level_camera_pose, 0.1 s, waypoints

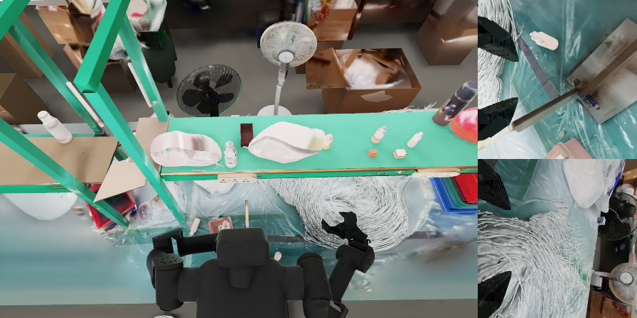R 441 1360 489, -28 59 76, 93 -2 36, 95. L 60 1415 357, 32 87 37, -76 0 65, 62. Camera 1591, -2 85 53, 100 2 0
R610840372472559576593498536095 L515854339532587537424500565062

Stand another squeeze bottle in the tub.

L534856330546583532443500582062
